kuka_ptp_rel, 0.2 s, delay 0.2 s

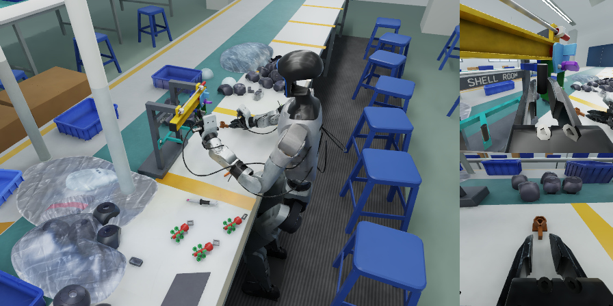R joints -6 -52 35 7 60 -17 -21, 322 -282 27, 93 -12 -35, -14 -99 -1, 23. L joints -31 17 -15 -1 -27 1 -22, 376 -5 232, 65 -69 33, -72 -69 -2, 14. Camera -34 966 893, 22 -75 -63, -96 -28 0

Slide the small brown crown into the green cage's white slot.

R: PTP_REL {A1 -1.11, A2 0.79, A3 0.01, A4 1.81, A5 -0.02, A6 0.20, A7 0.78}
R: GRIP(24.4)
L: GRIP(0.0)
